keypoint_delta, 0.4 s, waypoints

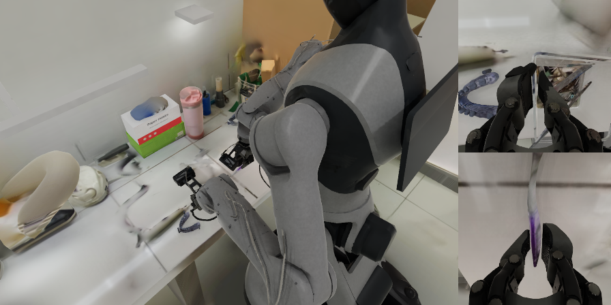R 48 875 722, -11 99 -11, -69 0 73, 14. L -107 848 544, -29 84 46, 75 -10 66, 2. Camera 893, 0 74 67, 100 0 0

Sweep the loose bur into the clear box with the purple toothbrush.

R501503500490500511510500490 L500502501497499498504498503
